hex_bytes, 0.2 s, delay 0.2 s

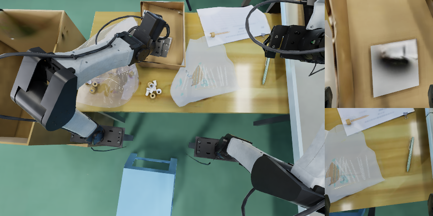R 314 401 237, 6 88 48, 99 0 -12, 98. L -41 623 390, 12 78 61, 97 4 -23, 98. Camera 715, 0 98 19, 100 0 0

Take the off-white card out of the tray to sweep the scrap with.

8008008008008008000007DC8108397F580D7F5000
